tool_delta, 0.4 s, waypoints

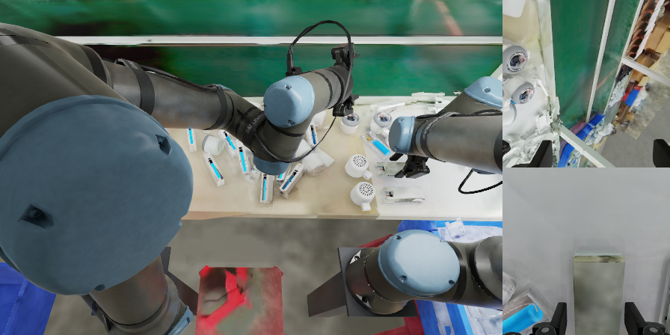R 428 726 427, -17 98 0, 0 0 -100, 55. L 243 472 525, 60 42 68, -13 -79 60, 87. Camera 753, 0 86 51, 100 0 0

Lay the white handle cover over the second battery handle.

R500501451500500500533 L500500500500500500499
